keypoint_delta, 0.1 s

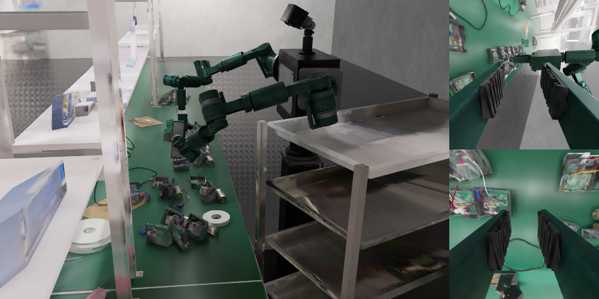R -206 708 2065, 0 100 4, 14 4 -99, 26. L -209 604 1807, -14 26 95, 7 -96 28, 36. Camera 891, 0 34 94, 100 0 0

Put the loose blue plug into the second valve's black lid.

R500500500501500495500500504 L490502505492508497484497496
